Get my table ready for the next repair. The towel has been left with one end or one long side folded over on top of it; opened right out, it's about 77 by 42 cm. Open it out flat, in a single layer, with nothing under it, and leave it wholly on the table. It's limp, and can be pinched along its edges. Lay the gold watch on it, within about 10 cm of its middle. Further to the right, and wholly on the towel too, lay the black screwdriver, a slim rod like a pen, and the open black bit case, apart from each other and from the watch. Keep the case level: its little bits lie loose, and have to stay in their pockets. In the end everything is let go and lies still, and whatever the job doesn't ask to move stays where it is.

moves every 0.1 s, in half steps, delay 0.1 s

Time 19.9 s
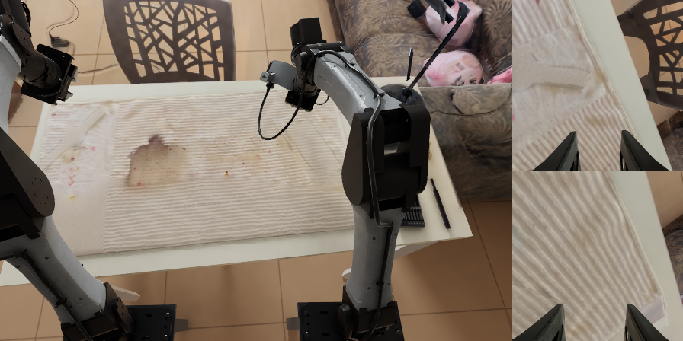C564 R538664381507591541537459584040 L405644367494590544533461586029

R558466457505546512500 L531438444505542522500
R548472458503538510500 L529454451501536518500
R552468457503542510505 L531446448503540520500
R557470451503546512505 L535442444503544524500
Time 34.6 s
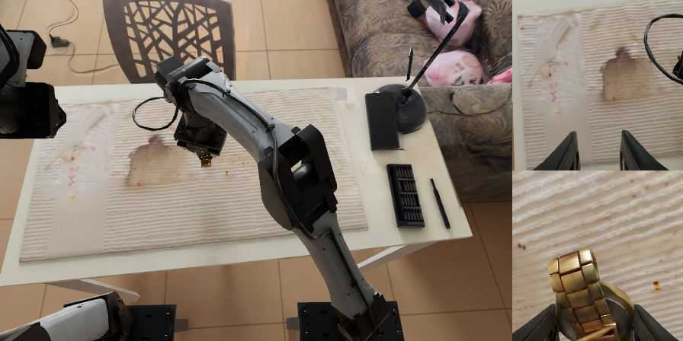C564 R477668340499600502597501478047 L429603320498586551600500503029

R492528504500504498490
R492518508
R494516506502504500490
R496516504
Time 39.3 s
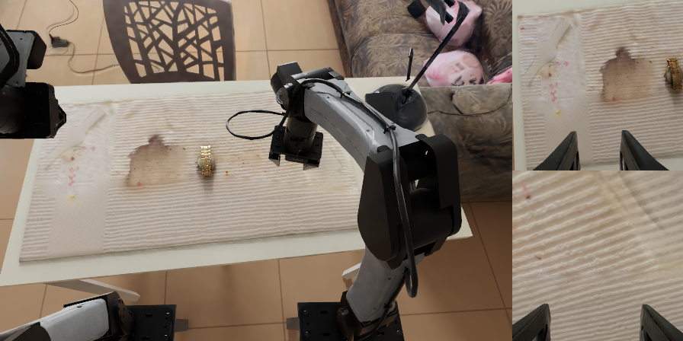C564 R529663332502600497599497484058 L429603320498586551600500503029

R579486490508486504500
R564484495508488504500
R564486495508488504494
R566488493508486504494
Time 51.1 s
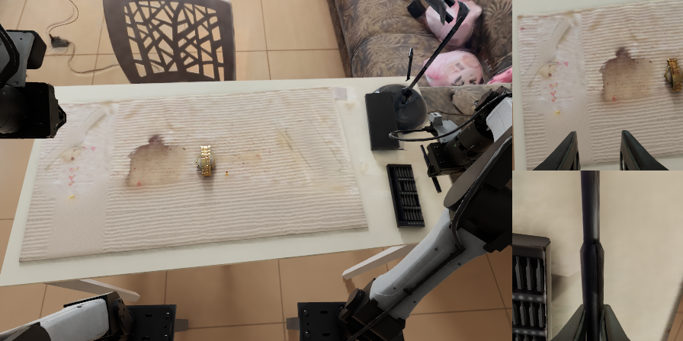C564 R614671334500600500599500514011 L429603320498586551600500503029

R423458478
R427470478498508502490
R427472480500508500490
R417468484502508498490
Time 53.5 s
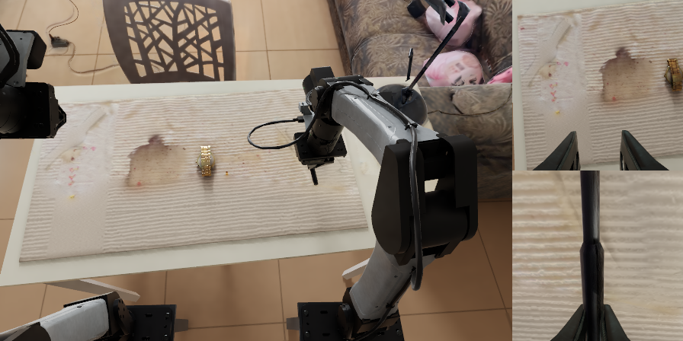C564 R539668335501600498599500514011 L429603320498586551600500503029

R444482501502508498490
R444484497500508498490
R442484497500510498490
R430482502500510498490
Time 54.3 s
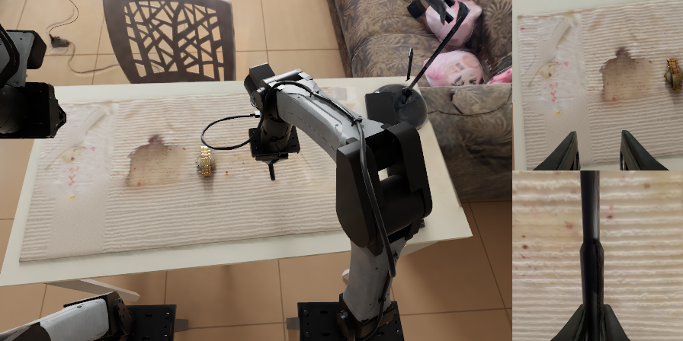C564 R515669337500600500599500513011 L429603320498586551600500503029

R476508499500506498490
R490506505504506498490
R501504510506506500490
R506510508506506498490
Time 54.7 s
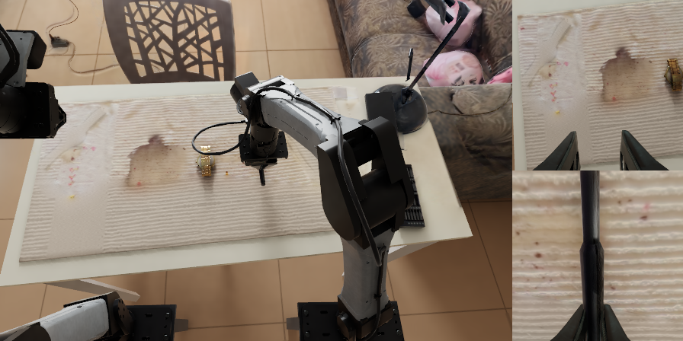C564 R511674336501600498599499512011 L429603320498586551600500503029

R510518503
R512518499
R512516497
R512506499
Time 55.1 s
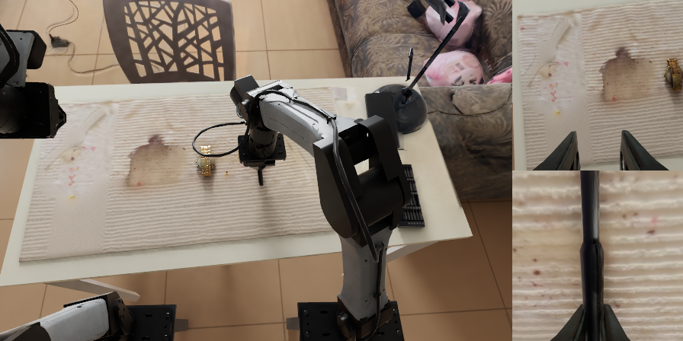C564 R510677337500600499599500511011 L429603320498586551600500503029

R512506497
R512506497
R512510495
R512506495
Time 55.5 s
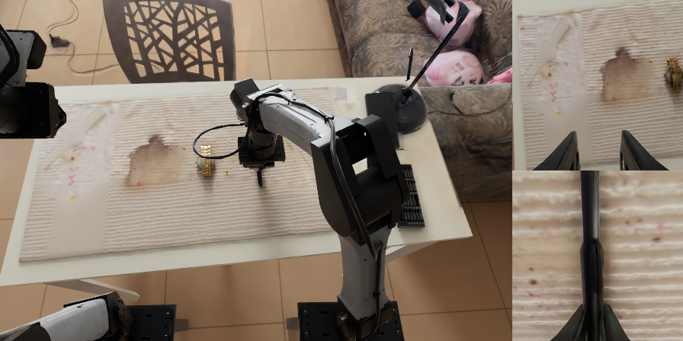C564 R510679337500600500599500511011 L429603320498586551600500503029

R512500495
R512496497
R512496495
R512496495500502498523
R512496497500502496523
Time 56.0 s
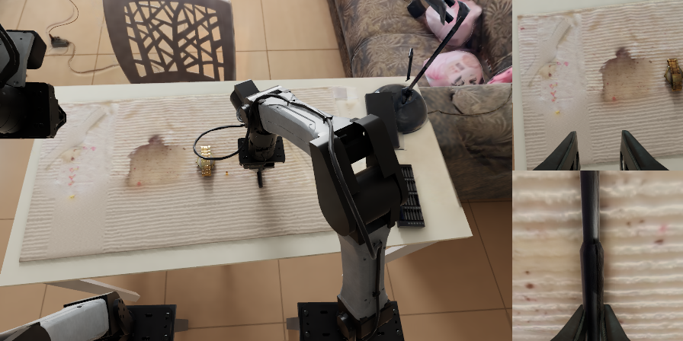C564 R510680337500600500599500511012 L429603320498586551600500503029

R512498495500502496518
R518498493498502494500
R520498493498502494500
R518498493498502494500
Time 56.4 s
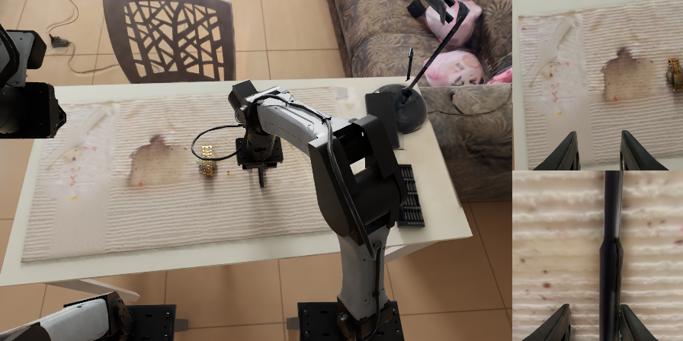C564 R508680337499600501599501511032 L429603320498586551600500503029

R518498493498502494500
R518498493498502494500
R518498493498502494500
R518498493498502494500
R518498493498502494500
R518498493498502494500
R518498493498502494500
R518498493498502494500
R516472495
R512446495498500496500
R520404495500500498500
R526366499
R550370503508500502510
R576390500508502502510
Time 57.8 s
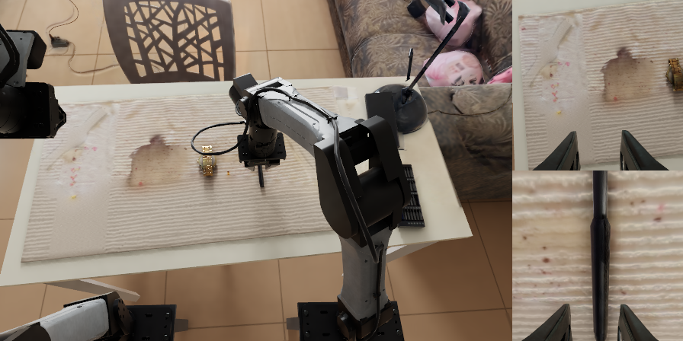C564 R510672336500600498599500510034 L429603320498586551600500503029

R595424487504502500505
R601456479498500498507
R597470477498498498507
R593470481
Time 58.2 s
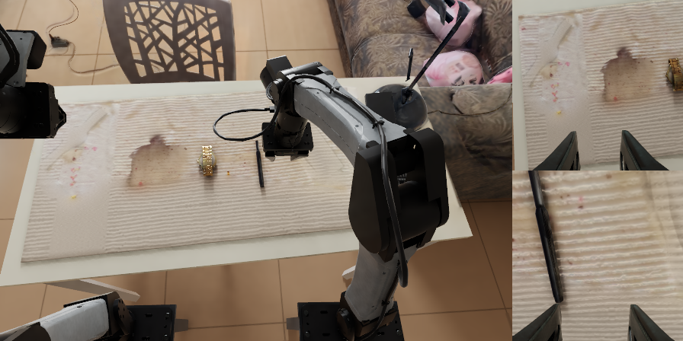C564 R524664336500600499600500506046 L429603320498586551600500503029

R563466489504494500500
R562464493506494500508
R568466494506494500508
R585468486506496500500
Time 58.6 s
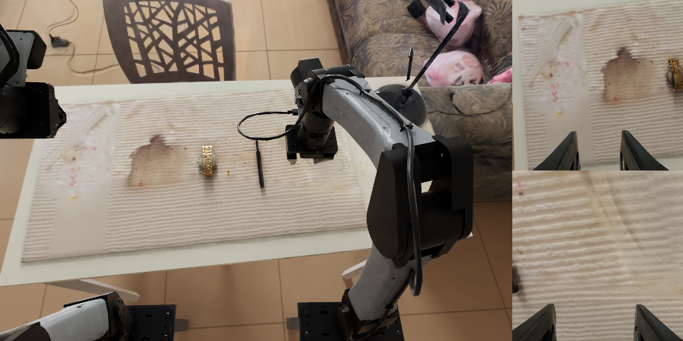C564 R535663334500600498600500505053 L429603320498586551600500503029

R569468492506496500500
R566466493508496500508
R569468492506494500508
R583470486506494500500
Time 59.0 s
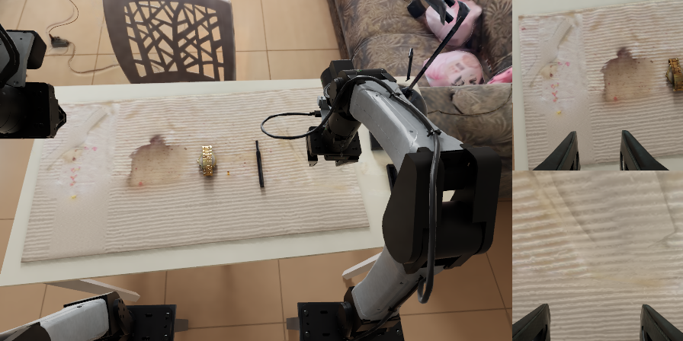C564 R547662333500600498600500503060 L429603320498586551600500503029

R565470491506496500500
R565470489506494500507
R567470489506494498507
R581468484504494498500
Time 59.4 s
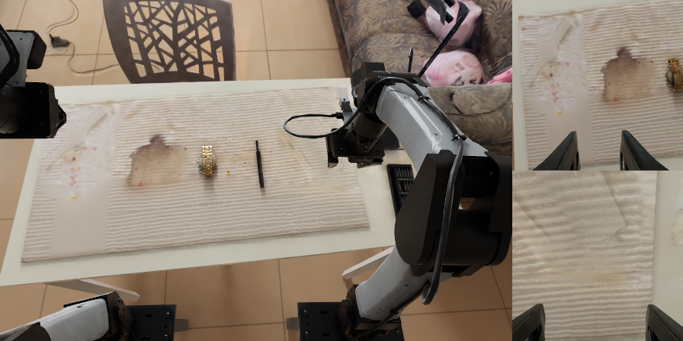C564 R558661332500600498600500502066 L429603320498586551600500503029

R565470487504496498500
R563470485504494500508
R567468485504494498508
R581466486504494498500
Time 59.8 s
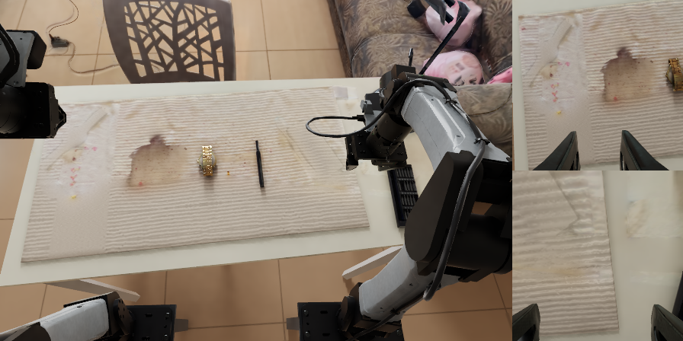C564 R569661330500600498600500500073 L429603320498586551600500503029

R563466489506496498500
R562464493506494498507
R564464495506494498507
R568464498506494498500
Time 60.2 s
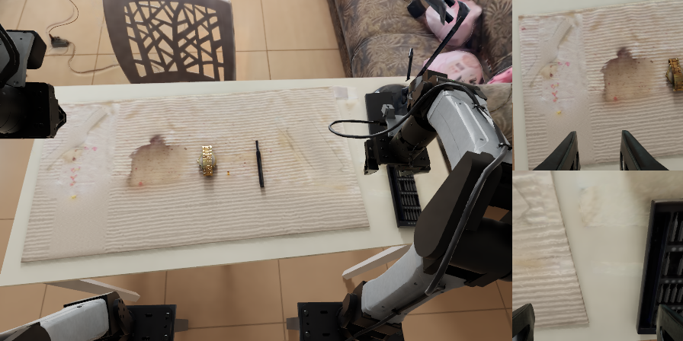C564 R580660328500600497600500499080 L429603320498586551600500503029

R566470495504496498500
R552478495502494500506
R540482496500492500506
R534484496500494500500
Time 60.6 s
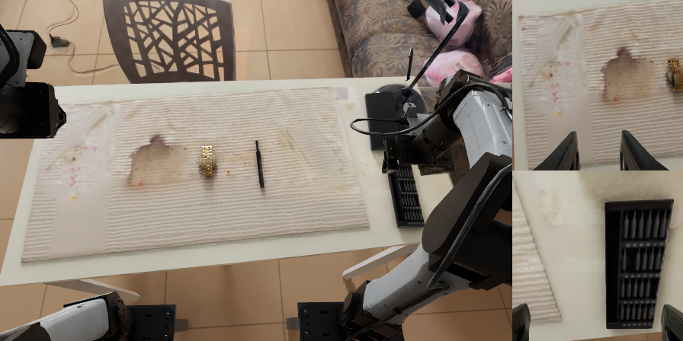C564 R590658327501600499600499498086 L429603320498586551600500503029

R530482498
R526482499
R524482499
R524482499
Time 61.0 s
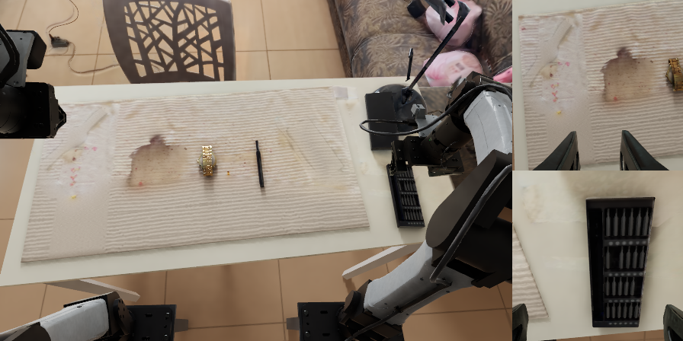C564 R594658327501600499600499499087 L429603320498586551600500503029

R524482497
R522482497
R516482499
R510482499
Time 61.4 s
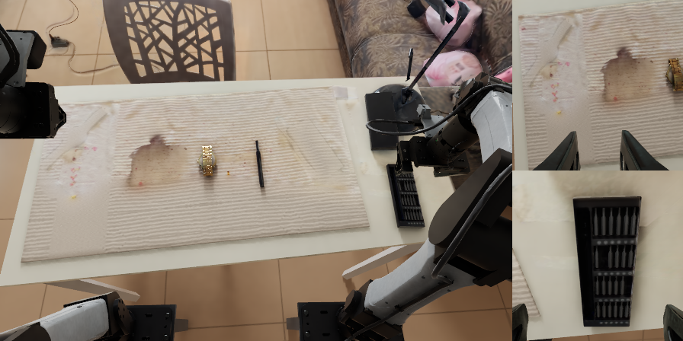C564 R597658327500600499600499499087 L429603320498586551600500503029

R506484500
R506484500
R506484500
R506484500
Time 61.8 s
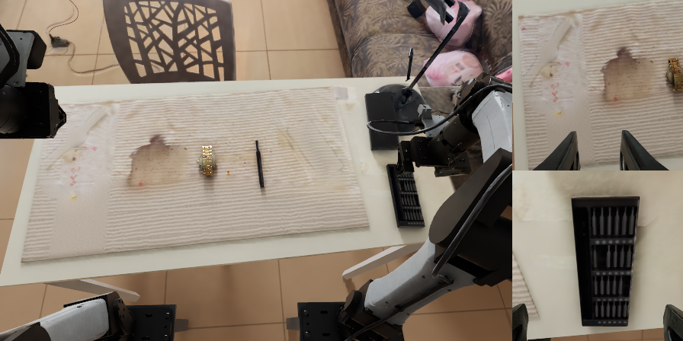C564 R597658327500600499600500499087 L429603320498586551600500503029

R506486498
R504492498
R500496498
hold
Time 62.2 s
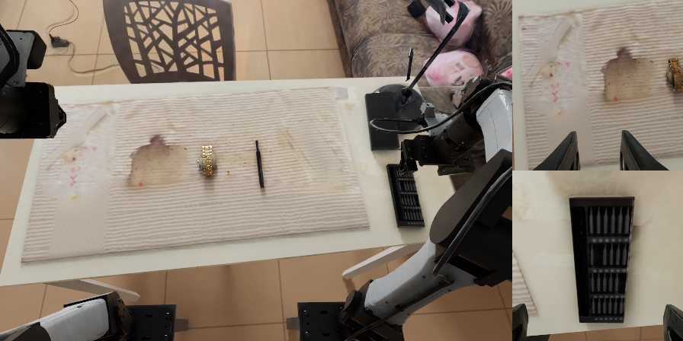C564 R598656327501600499600499500087 L429603320498586551600500503029

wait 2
R504522494
R507548484
R509576478
R511584477
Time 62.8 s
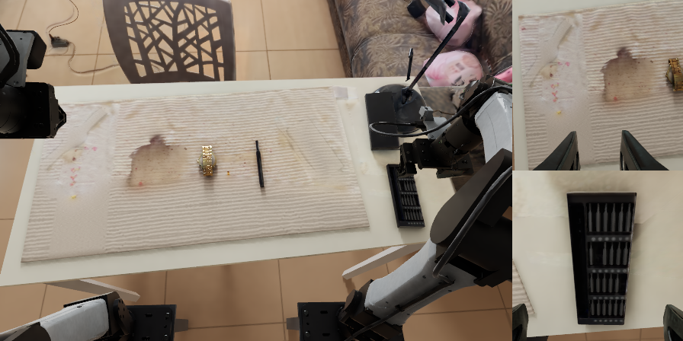C564 R598660325500600498600500500087 L429603320498586551600500503029

R515572489506498496500
R514556499508496496500
R512550505508496496500
R508548506506498496500
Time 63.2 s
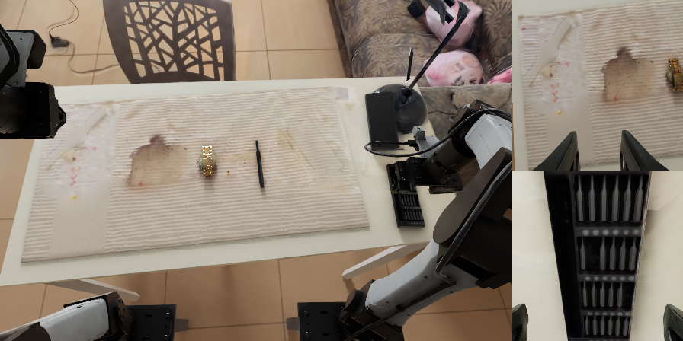C564 R599670321499600497600501501087 L429603320498586551600500503029

R504548504
R502544502
R500538502
R500534500
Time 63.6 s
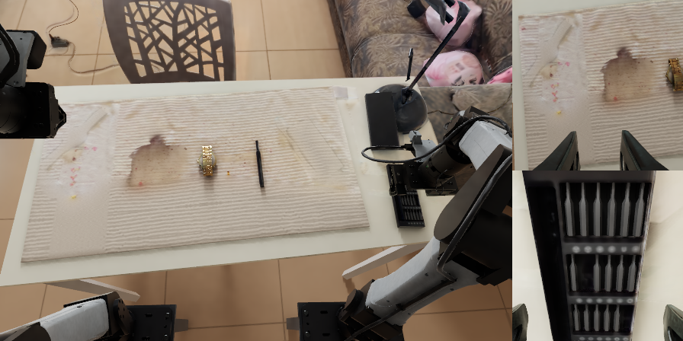C564 R600675322500600499600500501087 L429603320498586551600500503029

R498528498
R498528496
R496530496
R496530494
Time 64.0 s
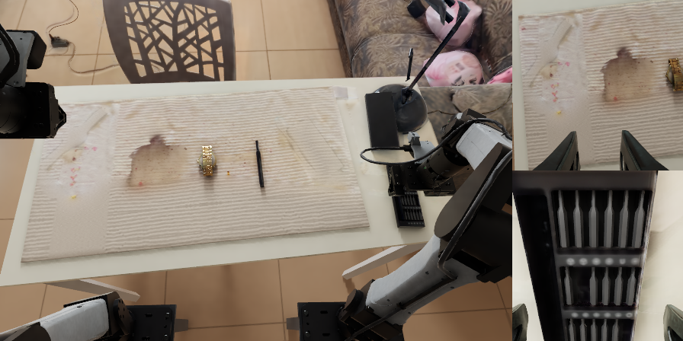C564 R600677322501600500600499501087 L429603320498586551600500503029

R496528494
R496522494
R496518494
R496516492
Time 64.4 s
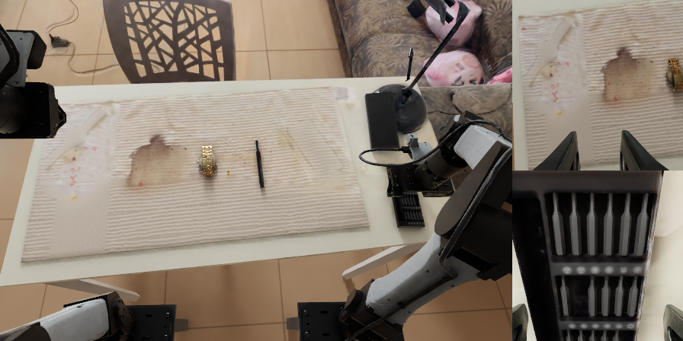C564 R600679322501600500600499501087 L429603320498586551600500503029

R494516492
R494516492
R496512492
R498508496
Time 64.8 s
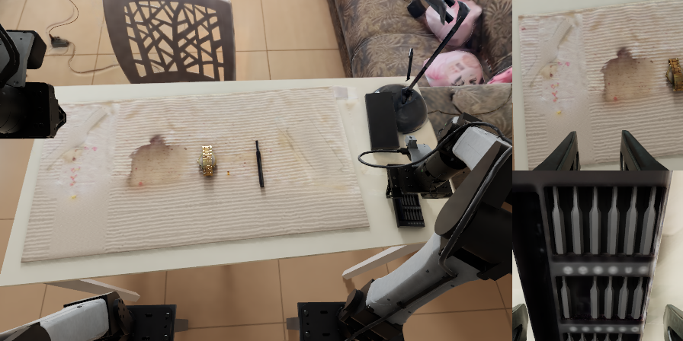C564 R600680322501600500600499501087 L429603320498586551600500503029

hold
hold
hold
hold
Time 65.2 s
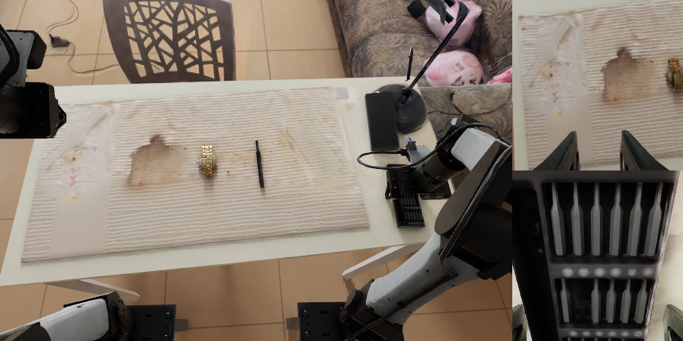C564 R600680322501600500600499501087 L429603320498586551600500503029

hold
R500500500500500500491
R500500500500500500491
R500500500500500500486
R500502500500500500491
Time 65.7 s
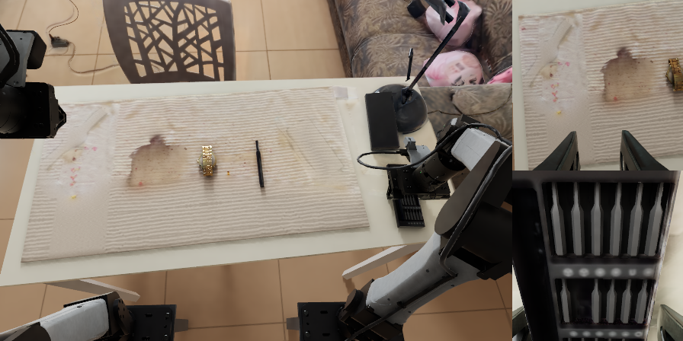C564 R600681321501600500600499501077 L429603320498586551600500503029

R500502500500500500487
R500502500500500500491
R500502500500500500487
R500502500500500500491
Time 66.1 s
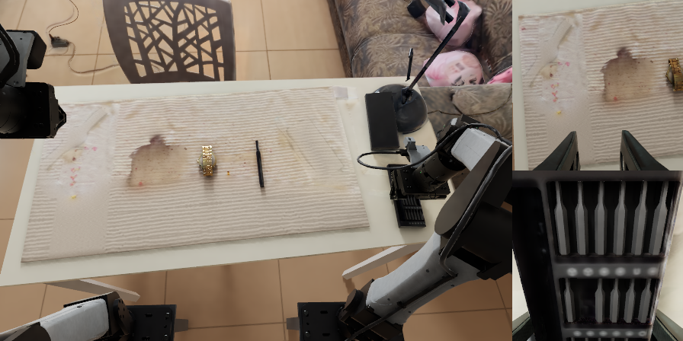C564 R600681321501600500600499501063 L429603320498586551600500503029

R500502500500500500460
R500502500500500500460
R500502500500500500460
hold
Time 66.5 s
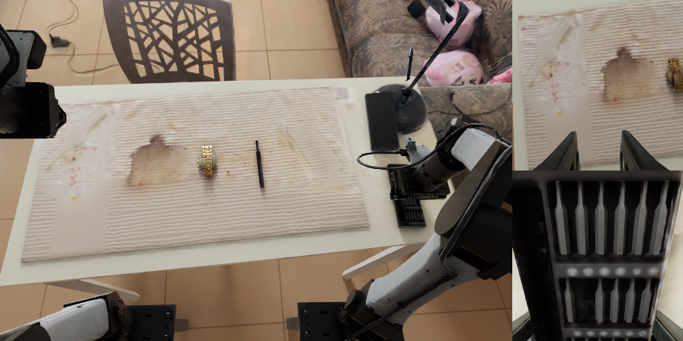C564 R600681321501600500600499501062 L429603320498586551600500503029

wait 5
R500484500
R500464500
R478442507
R453420514500498500490
R433424523
R416434534506496498490
R412448535506500498490
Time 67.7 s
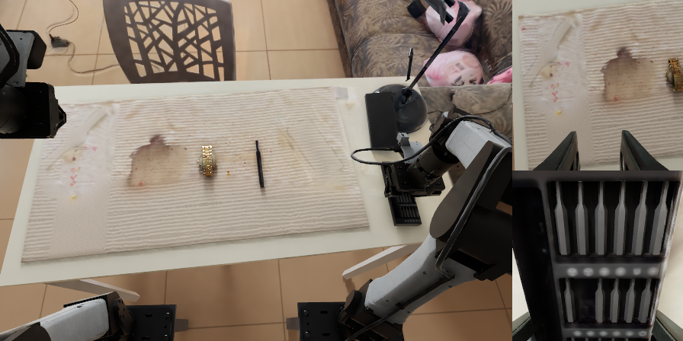C564 R593676322499600497600501504062 L429603320498586551600500503029

R437460525506504498490
R435464525506504498490
R431464526508504498490
R418464530508504498490
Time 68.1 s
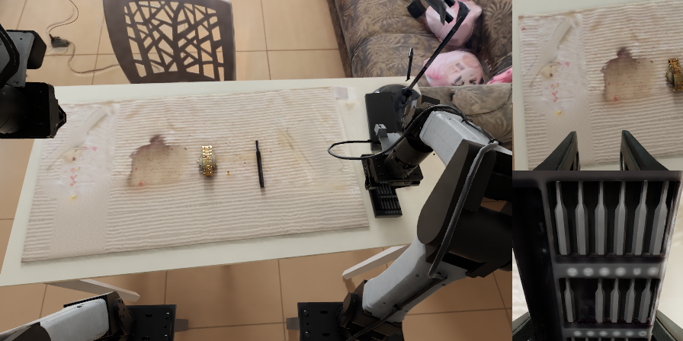C564 R582675326500600496600500507062 L429603320498586551600500503029

R431464524508504498490
R433464525508504498490
R430464528508506498490
R418464532508504498490
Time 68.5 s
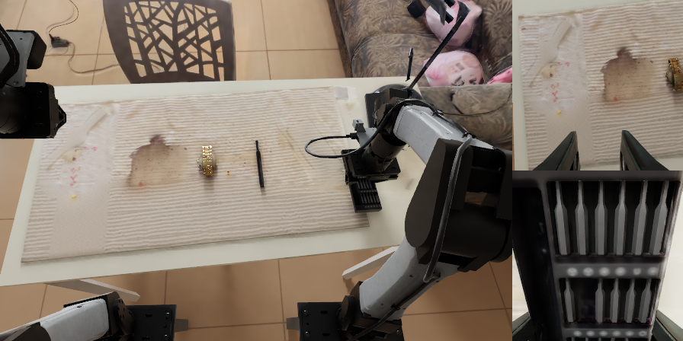C564 R570675329501600496600500509062 L429603320498586551600500503029

R432466531508504500490
R432468533508504500490
R428474532506504500490
R418478534
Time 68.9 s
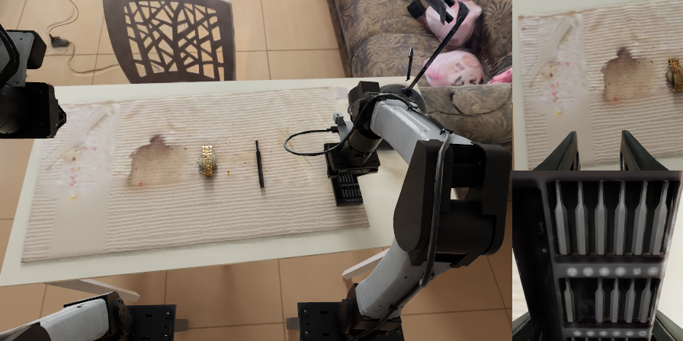C564 R559674332501600498600499510062 L429603320498586551600500503029

R428480528
R433484527502504500490
R441486525
R441488527504504500490
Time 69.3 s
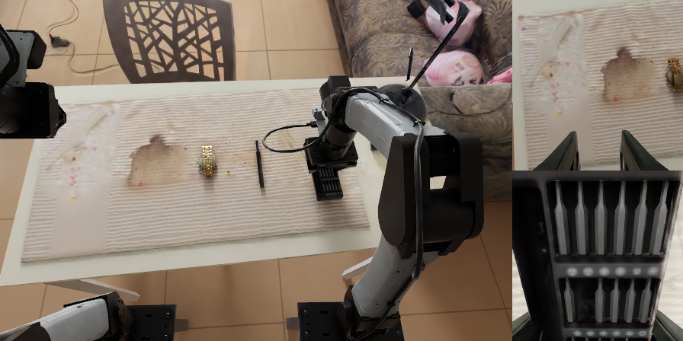C564 R548674336502600498599499511062 L429603320498586551600500503029

R443486521
R459492516
R475498519506504502490
R485502519506504502490
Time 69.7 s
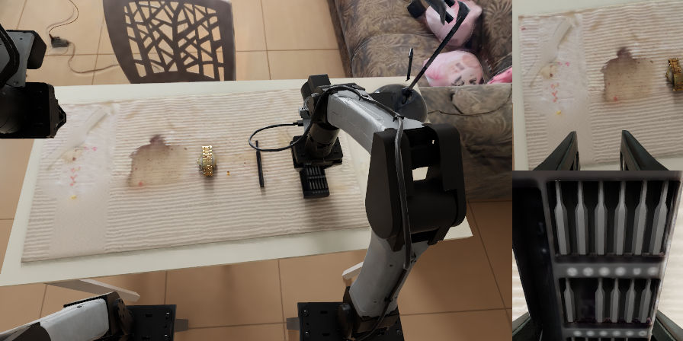C564 R541676337502600497599498512062 L429603320498586551600500503029

R487502517506502502490
R487502515506502502490
R487502513506502502490
R487504509
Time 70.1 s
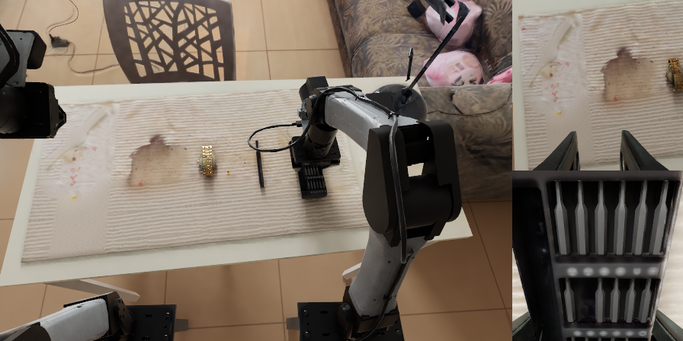C564 R541679338502600498599498511062 L429603320498586551600500503029

R490506505
R490502505
R490500503
R490498499
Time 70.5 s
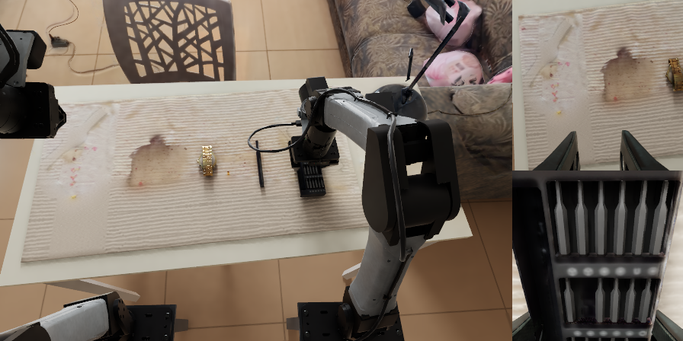C564 R541680339502600500599499510062 L429603320498586551600500503029

R490498499
R490498499500500500524
R490498499500500500524
R490498499500500500521
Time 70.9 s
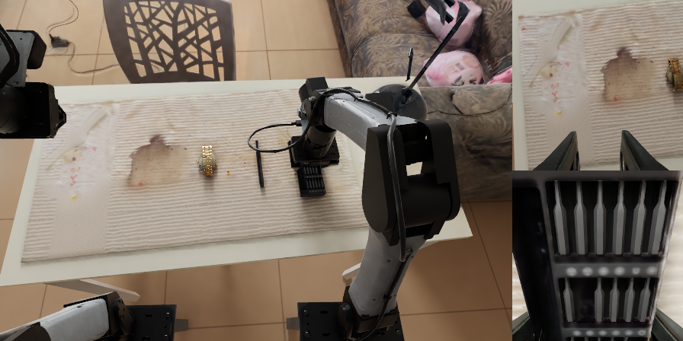C564 R541680340502600500599498510074 L429603320498586551600500503029

R486500497
R488500497
R490500499
R490500499
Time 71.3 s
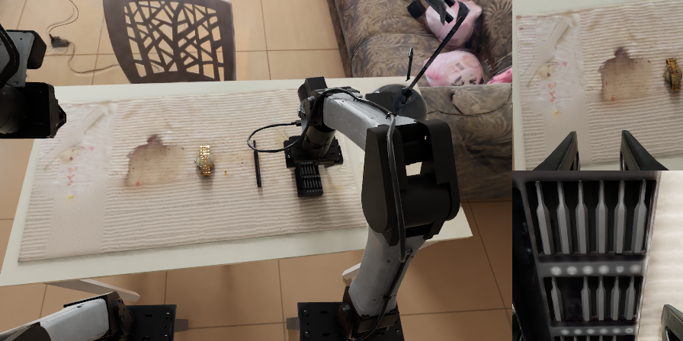C564 R541680340503600500599497510084 L429603320498586551600500503029

R492500500
R494500500
hold
hold
